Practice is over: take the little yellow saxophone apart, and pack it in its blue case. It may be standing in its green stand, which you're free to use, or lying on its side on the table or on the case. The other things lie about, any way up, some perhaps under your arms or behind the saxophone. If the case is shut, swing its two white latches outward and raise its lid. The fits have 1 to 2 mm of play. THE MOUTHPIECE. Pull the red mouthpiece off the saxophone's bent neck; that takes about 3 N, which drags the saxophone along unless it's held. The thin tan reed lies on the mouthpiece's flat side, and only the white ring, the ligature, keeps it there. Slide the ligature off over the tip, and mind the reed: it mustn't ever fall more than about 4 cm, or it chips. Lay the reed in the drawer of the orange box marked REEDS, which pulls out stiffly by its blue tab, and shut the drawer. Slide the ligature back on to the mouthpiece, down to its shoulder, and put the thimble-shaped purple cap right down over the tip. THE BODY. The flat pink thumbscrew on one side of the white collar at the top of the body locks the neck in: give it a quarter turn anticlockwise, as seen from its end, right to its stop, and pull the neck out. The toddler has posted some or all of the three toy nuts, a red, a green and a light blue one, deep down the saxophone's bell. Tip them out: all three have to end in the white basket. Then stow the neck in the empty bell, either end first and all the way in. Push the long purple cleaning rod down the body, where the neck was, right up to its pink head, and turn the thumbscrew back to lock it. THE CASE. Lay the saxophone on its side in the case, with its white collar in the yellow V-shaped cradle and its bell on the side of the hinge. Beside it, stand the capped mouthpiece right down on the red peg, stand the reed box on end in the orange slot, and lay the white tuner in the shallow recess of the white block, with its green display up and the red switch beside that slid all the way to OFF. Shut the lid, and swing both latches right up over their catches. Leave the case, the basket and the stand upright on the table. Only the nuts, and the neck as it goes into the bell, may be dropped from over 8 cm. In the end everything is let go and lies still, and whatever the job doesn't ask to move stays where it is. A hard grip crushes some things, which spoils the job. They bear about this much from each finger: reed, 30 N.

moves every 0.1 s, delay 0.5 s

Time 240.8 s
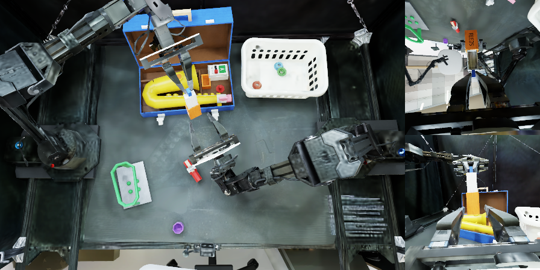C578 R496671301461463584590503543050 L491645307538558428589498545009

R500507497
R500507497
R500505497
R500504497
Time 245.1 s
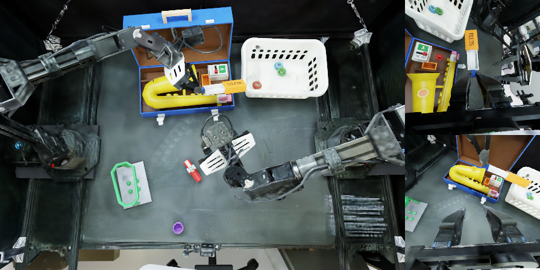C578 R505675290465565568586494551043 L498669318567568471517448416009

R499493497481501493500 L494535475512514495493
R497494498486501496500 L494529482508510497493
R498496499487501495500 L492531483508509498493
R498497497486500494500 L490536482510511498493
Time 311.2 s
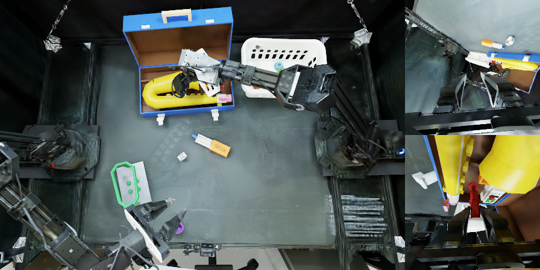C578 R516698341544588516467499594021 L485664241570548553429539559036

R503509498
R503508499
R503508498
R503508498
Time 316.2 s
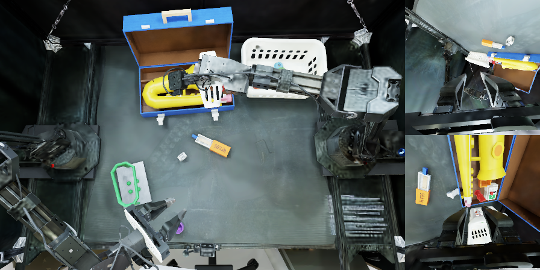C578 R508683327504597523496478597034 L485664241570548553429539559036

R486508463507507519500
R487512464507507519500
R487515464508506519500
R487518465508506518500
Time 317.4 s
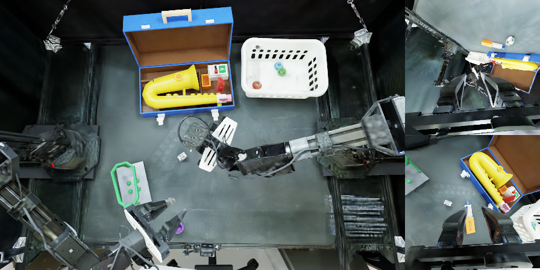C578 R497685292453573549551477583034 L485664241570548553429539559036

R490527475510507516500
R492519481507504512500
R492516485507503511500
R491515487506504511500
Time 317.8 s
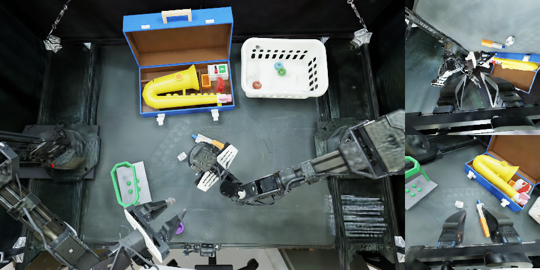C578 R494695280444556561566485574034 L485664241570548553429539559036

R492515488506504510500
R494513489505503507500
R494511492504502505500
R493510495503501505500
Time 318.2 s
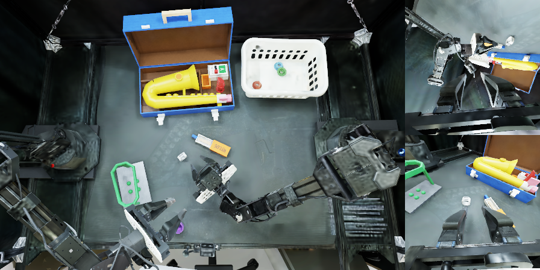C578 R492703274442541570574492567034 L485664241570548553429539559036

R493510496503501504500
R493511497504501504500
R493510497504501504500
R494510497503501504500
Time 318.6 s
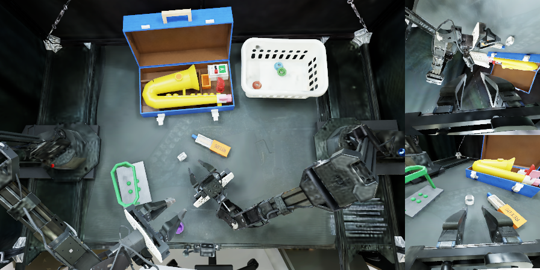C578 R490706271442531575579499561034 L485664241570548553429539559036

R496507497502500502500
R498506498
R498504498
R498504498
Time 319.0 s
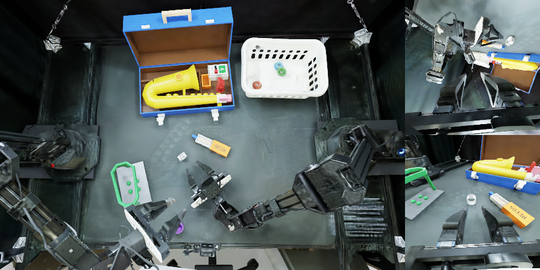C578 R488709271442526577580502559034 L485664241570548553429539559036

R498504498
R498504498
R499504498
R500502498
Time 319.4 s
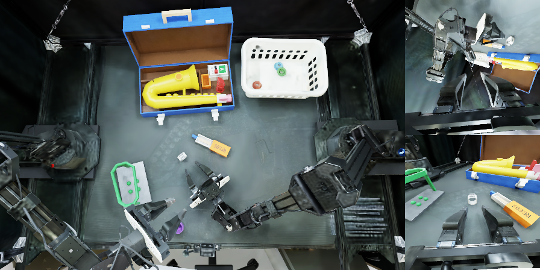C578 R487710271443524578581503558034 L485664241570548553429539559036

hold
hold
hold
hold
hold
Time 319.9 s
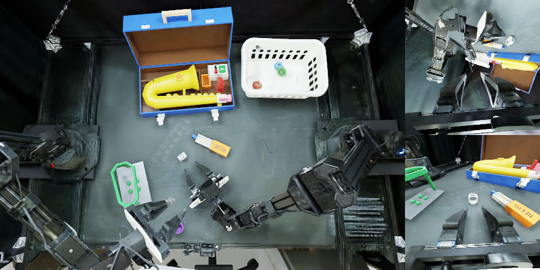C578 R487711270442523578581502559034 L485664241570548553429539559036

hold
hold
hold
R496499504500500498508
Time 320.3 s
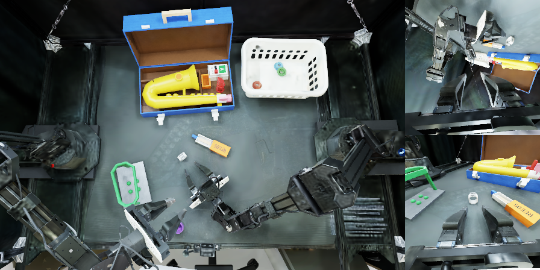C578 R487711270442523578581502559034 L485664241570548553429539559036

R493498507499500497508
R489499513499500498505
R488501518
R489502520
R493502515
R494502512
R494501510
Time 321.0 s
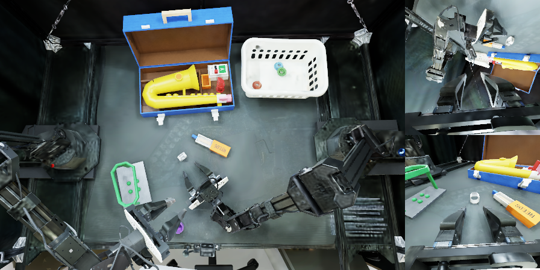C578 R486711270441524577580501560041 L485664241570548553429539559036

R493501512
R494502513
R494502512
R494502512
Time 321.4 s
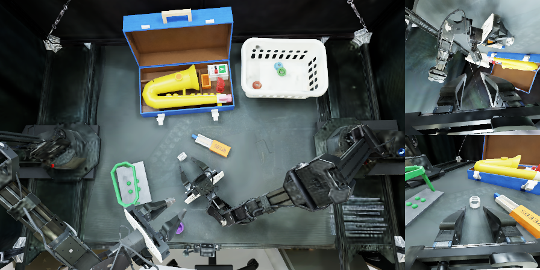C578 R483711274442525577580501560042 L485664241570548553429539559036

R495501510
R497501508
R498500506
R499500504
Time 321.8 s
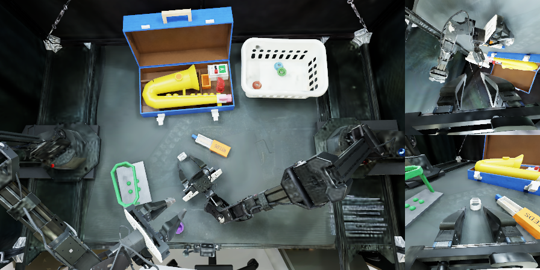C578 R481712276442525577580502560042 L485664241570548553429539559036

R499500505
R499499504
R499499505
R499500503
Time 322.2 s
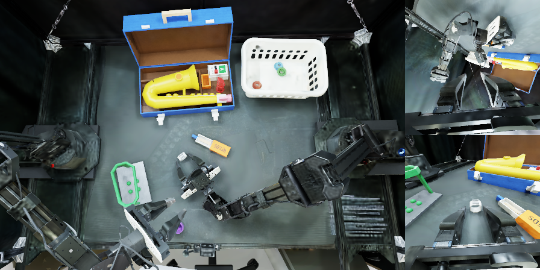C578 R480712277442525577580502560042 L485664241570548553429539559036

hold
hold
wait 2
R500499499500500500460
R500499499500500500460
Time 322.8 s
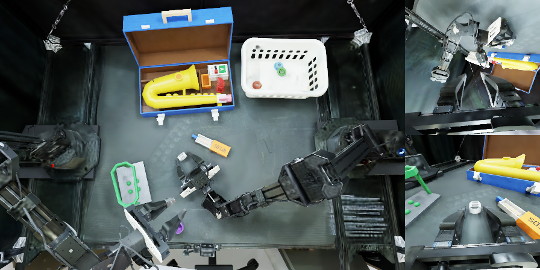C578 R480712279442525578580501559042 L485664241570548553429539559036

R501500499500500500472
R500501499500500500473
R500500500500500500473
R501500499500500500473
hold
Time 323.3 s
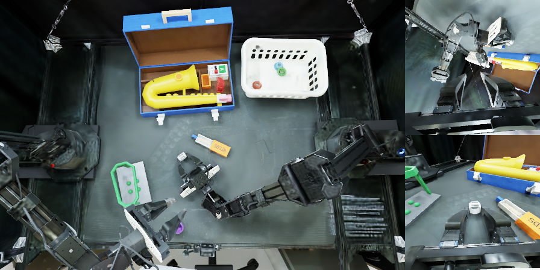C578 R480712279442525578580501559028 L485664241570548553429539559036

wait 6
R500492501
R500483501
R501472502499498497490
R502463504497496494490
R505467509495493488490
R507473515494491485490
R510478519493490483490
R512478522493490483490
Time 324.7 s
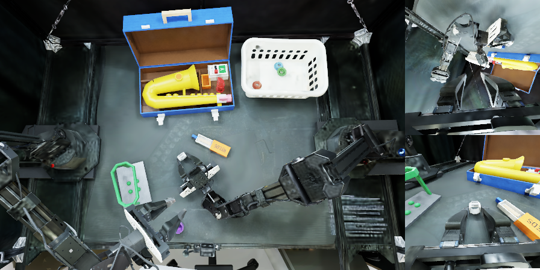C578 R480710279442525578580500560028 L485664241570548553429539559036

R514479523493489483490
R515481524492489483490
R516481527492490483490
R517482527492490483490
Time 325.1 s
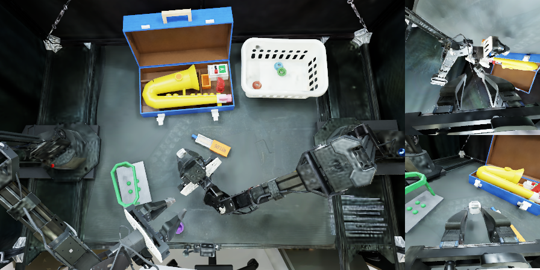C578 R481701280440535572575492566028 L485664241570548553429539559036

R517483528491490484490
R517484528491491484490
R517486528491491484490
R516485527491491484490
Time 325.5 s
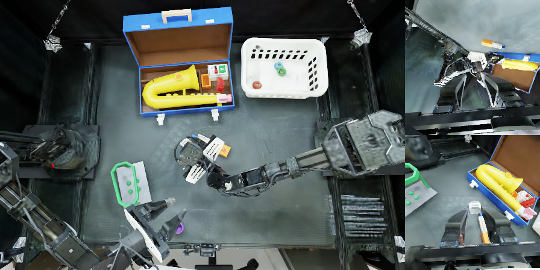C578 R485694288442556559559479578027 L485664241570548553429539559036

R513484527490491486490
R513484527491492486490
R513486528491492486490
R513487528491492485490
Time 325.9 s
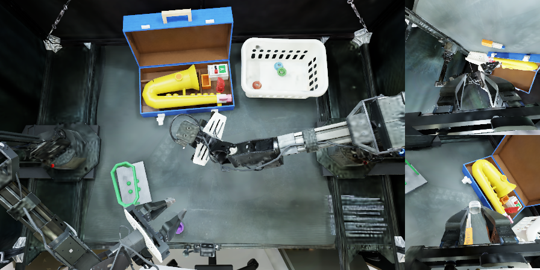C578 R491688299450572548542472586027 L485664241570548553429539559036

R514491528491491485490
R514495530492491485490
R514500529492491484490
R514502529492491484490
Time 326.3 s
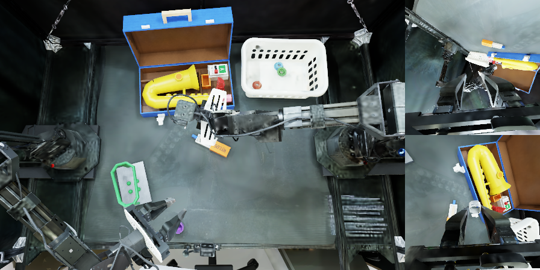C578 R498685309463586536523471593027 L485664241570548553429539559036

R513503529493491484490
R513504528493491483490
R512505527493491483490
R511505525493491484490
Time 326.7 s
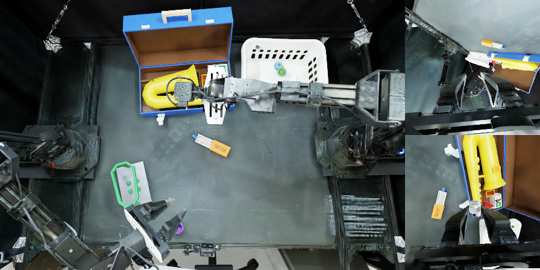C578 R504682319478594525504475597027 L485664241570548553429539559036

R506504517496494490490
R505504514496495491490
R504506512496494491490
R504506513496494491490
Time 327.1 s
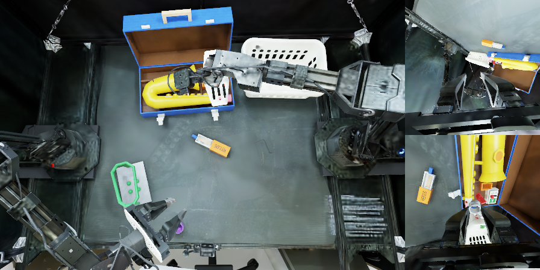C578 R510683329498599516487483598027 L485664241570548553429539559036

R502504510498497495490
R501504508499498497490
R499505506499498498490
R499506506499498498490
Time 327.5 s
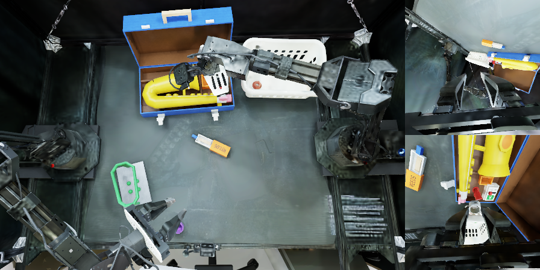C578 R513685335513599511476492597027 L485664241570548553429539559036

R500506506499499498490
R500506507499499498490
R500506506499499499490
R499503505
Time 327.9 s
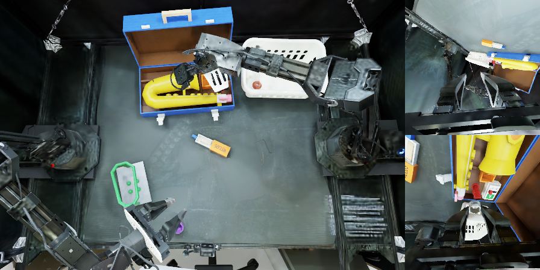C578 R515687338521597510471497596027 L485664241570548553429539559036

R498501503
R498500502
R497500503
R497500503
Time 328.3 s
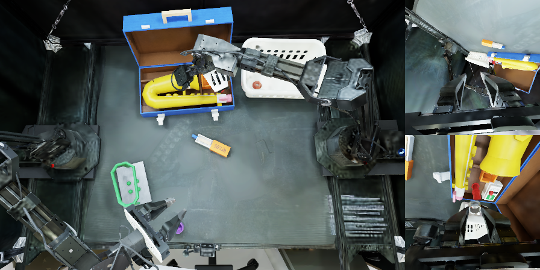C578 R516690339525596509468499595027 L485664241570548553429539559036

R497500503
R499500502
hold
hold
hold
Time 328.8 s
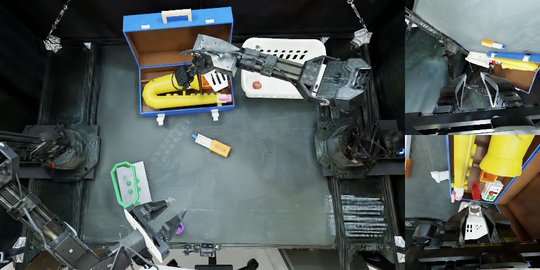C578 R516690339525596509468500595027 L485664241570548553429539559036

hold
R498501501493500498490
R498502503486500496490
R499504505482501494490
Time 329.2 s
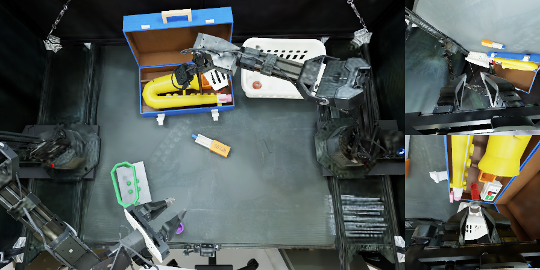C578 R515690340525597509468499595027 L485664241570548553429539559036

R500504506481502494490
R500502503487501496490
R500500499494500498490
R500499497
R500499497
R499500497
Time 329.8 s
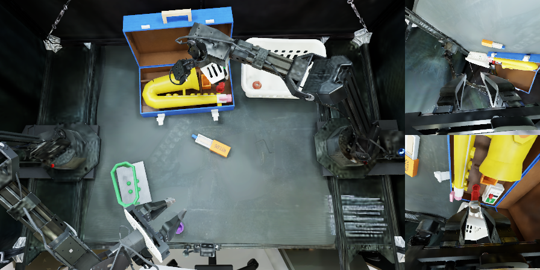C578 R514691341529596494468515594027 L485664241570548553429539559036

R499500496
R500500497
hold
hold
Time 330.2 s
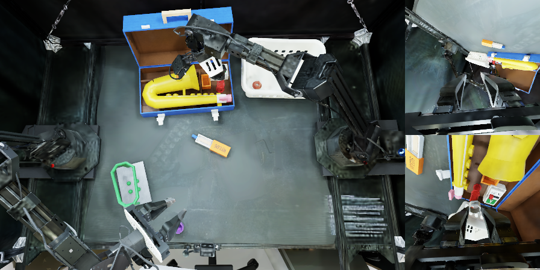C578 R515692342531594487470523593027 L485664241570548553429539559036

hold
hold
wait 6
R499499500500501501490
hold
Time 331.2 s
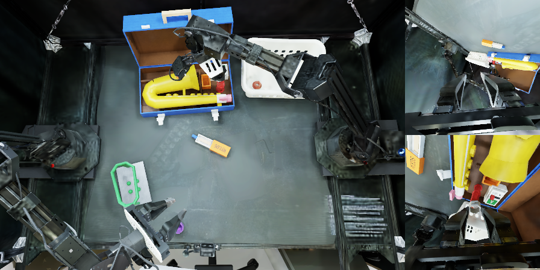C578 R515692342532594486470524592027 L485664241570548553429539559036

R499500500
R500501500
R500502500
R500502499
R500501499
R500500498
R501500498
R500501498501500501490
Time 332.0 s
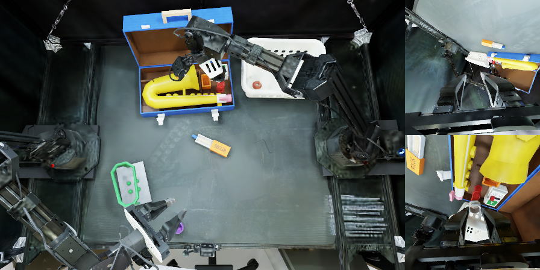C578 R514693342531594486470524592027 L485664241570548553429539559036

R500501497501500502490
R500501498505501503490
R500502500509501504490
R499502500512501504490
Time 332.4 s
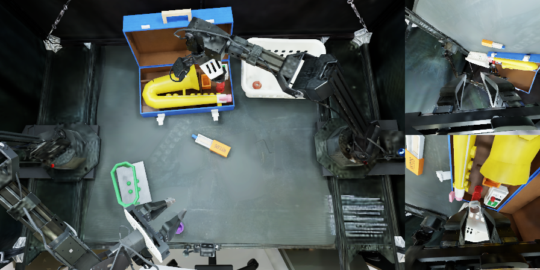C578 R515694341531594486470524592027 L485664241570548553429539559036

R499503501513500504490
R499504501513500504490
R500504502512500504490
R500502502508500503490
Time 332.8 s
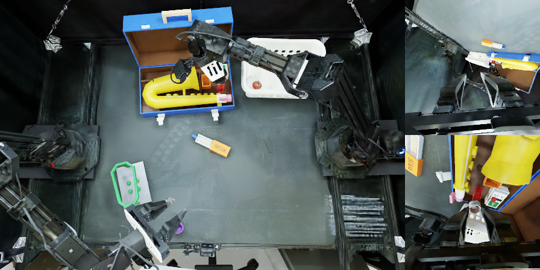C578 R515694341529595489469520593027 L485664241570548553429539559036

R500501502504500501490
hold
hold
hold
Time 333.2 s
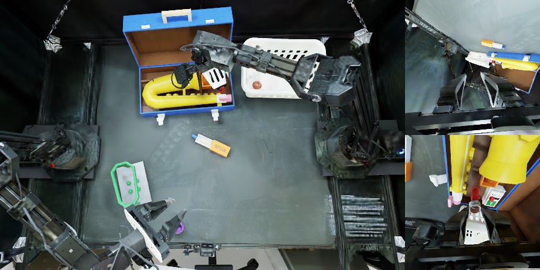C578 R515695340524597503469505595027 L485664241570548553429539559036

hold
hold
hold
hold
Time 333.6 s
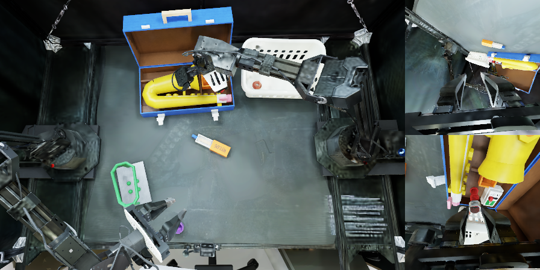C578 R515696340522597507468500595027 L485664241570548553429539559036

R500502500
R500503500
R500505500
R501506500
R502508500
R501508501
R501508501
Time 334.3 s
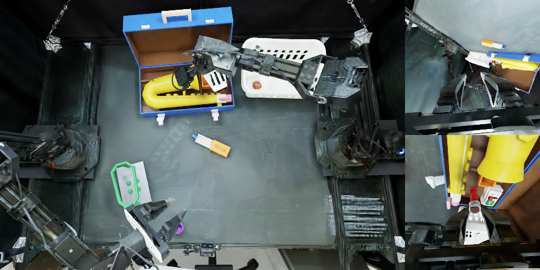C578 R515696341522597508469500595027 L485664241570548553429539559036

R502509501
R501510500
R502510500
R501510500
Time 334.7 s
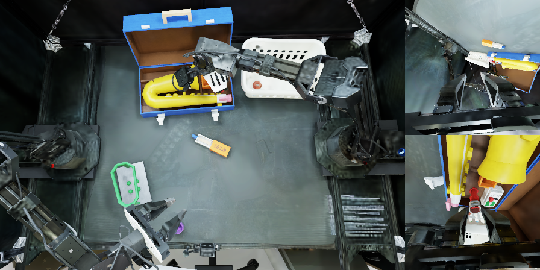C578 R515697341522597508468500595027 L485664241570548553429539559036

R501512500
R502512501
R501513500
R501512500
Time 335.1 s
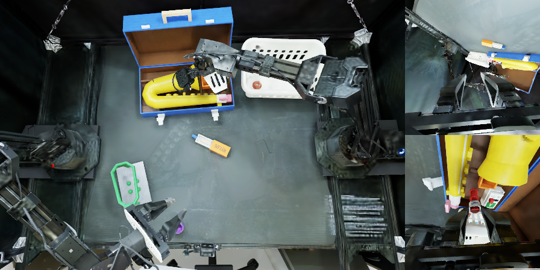C578 R515698341522597508468499595027 L485664241570548553429539559036

R502513500
R502512500
R502513500
R502513499
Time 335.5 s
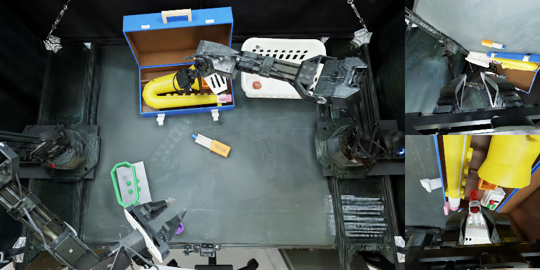C578 R515700341521597508468499595027 L485664241570548553429539559036

R502513499
R501511499
R501508499
R501508499
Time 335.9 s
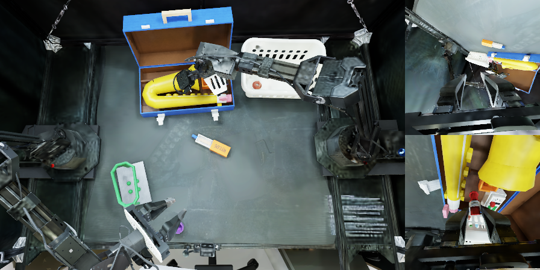C578 R515702341521597508468499595027 L485664241570548553429539559036

R501508499
R501508499
R501508499
R501508499
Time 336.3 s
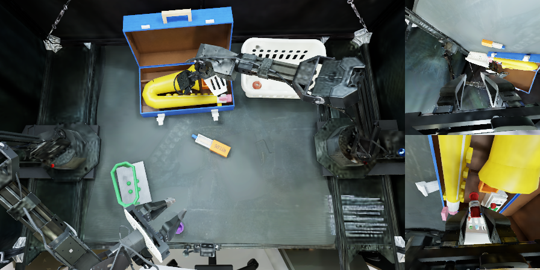C578 R515704341521597508468499595027 L485664241570548553429539559036

R501507499
R501507499
R501507499
R501507499
R501507499
R501507499
R501507499
R501507499499499499514 L499508493498496503513
R501507499499500499512 L497516487497493507513
R501507499499500499510 L496527479495490510508
R501503500 L494533473493488512500
L495526478495491510500
R498486500 L494527478495491511500
R497472500 L494529476493489512500
R496474500 L495523481494491509500
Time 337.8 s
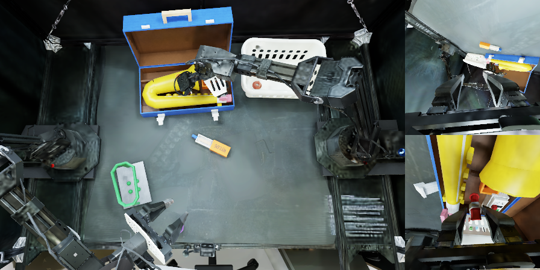C578 R515705341522597508468499595037 L485667239565552555424538553048

R493467500 L495525481494490510500
R492459500502499503500 L495529479494488512500
R493464500502499503500 L495533478492485515500
R494475500502499503500 L496531480492486514500
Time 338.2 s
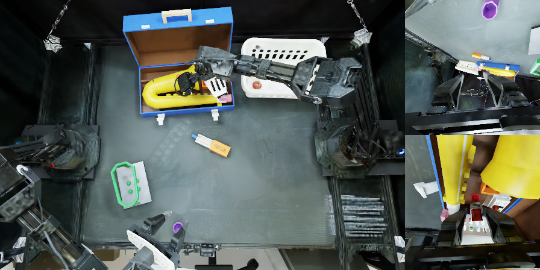C578 R516705340524597507469501595038 L483677232550564558414531540049

R496486501 L498521488494489510500
R496488501501499503500 L498518491495491509500
R496488502501499503500 L498516491495491509500
R496488502501499503500 L498516492495491509500
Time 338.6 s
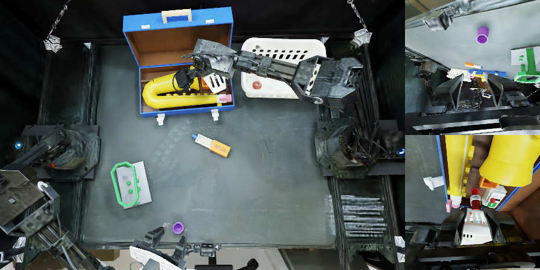C578 R515697340525597507469501595038 L481686224534574559406522527049

R496490501 L499512494495493507500
R498494500 L500510497496494505500
R499497501 L499509498497495505500
L500509499497495505500
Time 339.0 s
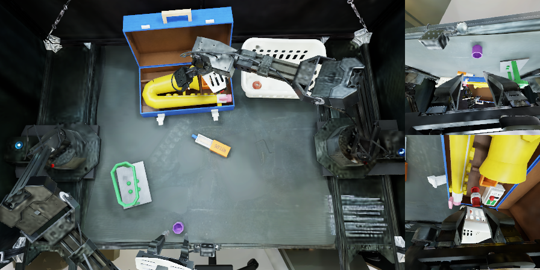C578 R515695340525597507469501595038 L480695220516581557401511513049

L500508499497495504500
L500508499497495504500
L500507499497495504500
L501504500498496502500
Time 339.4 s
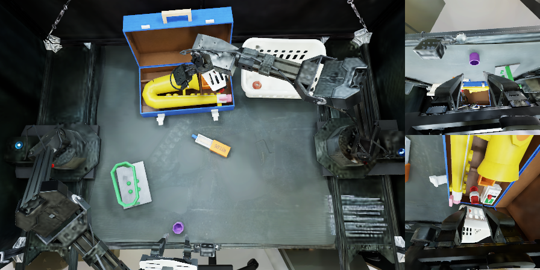C578 R514692340523597508468500595038 L479699218505584554400503504049

L501502500498498501500
hold
hold
hold
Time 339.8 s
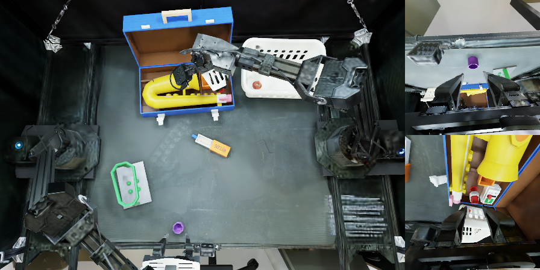C578 R514692340522597508468500595038 L478702218498586552400498500049

hold
L501507503499503500500
L501513506499506499500
L500515507500507499500
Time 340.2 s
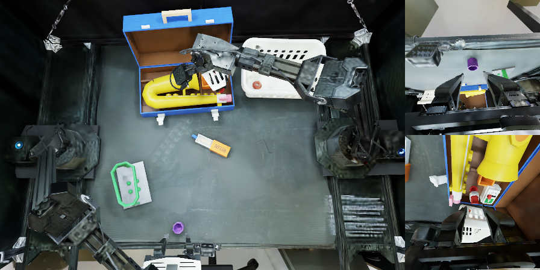C578 R514692340522597508468500595038 L478703218496586551400497498049

L500507505499506499500
L500502504499504499500
L500500504
L500501504
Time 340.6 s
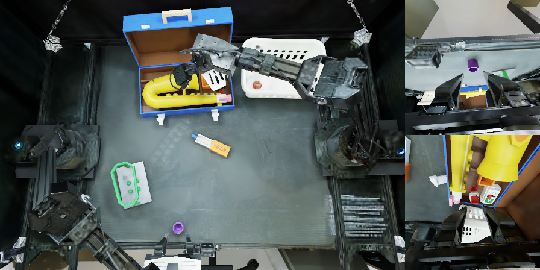C578 R514692340522597508468500595038 L478705218496586550400496499049

L501501505
L501500505
L501500505
L501498504
